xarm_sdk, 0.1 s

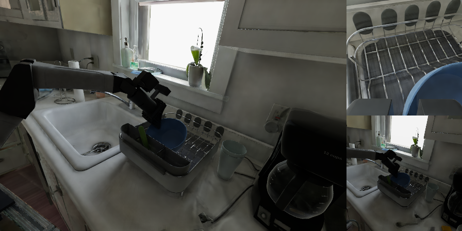R 483 -321 119, 59 -43 -68, -54 -84 7, 4. Camera -20 -570 448, 85 31 -43, 40 -91 13
arm.set_servo_cartesian([483.1, -320.6, 119.5, 174.3, -47.0, -28.3])
arm.set_gripper_position(47)

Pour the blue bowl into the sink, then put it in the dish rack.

arm.set_servo_cartesian([482.8, -320.4, 117.9, 174.4, -46.6, -28.4])
arm.set_gripper_position(407)
